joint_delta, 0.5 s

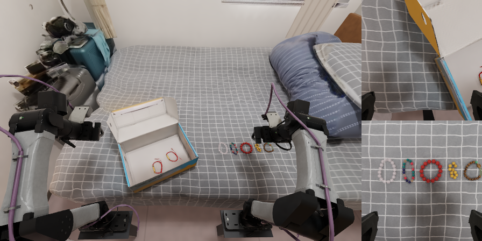R joints -21 76 80 -70 -10 -21, 286 -388 254, 44 2 -90, 3 -100 -1, 87. L joints 13 73 90 -80 7 12, 268 350 308, 47 -1 -88, -1 -100 0, 90. Camera -82 -6 821, 63 -2 -78, -1 -100 1

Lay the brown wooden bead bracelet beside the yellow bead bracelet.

R523461497487516539502
